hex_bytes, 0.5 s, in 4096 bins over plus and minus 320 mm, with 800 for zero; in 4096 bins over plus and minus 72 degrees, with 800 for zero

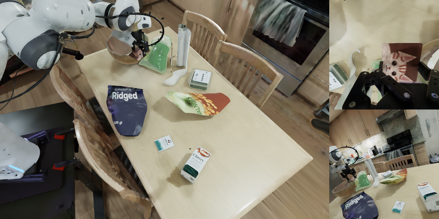R -142 722 898, 5 100 7, -78 -1 62, 78. Camera 915, 0 82 58, 100 0 0

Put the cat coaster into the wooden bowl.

6CEA968127D07715007CF
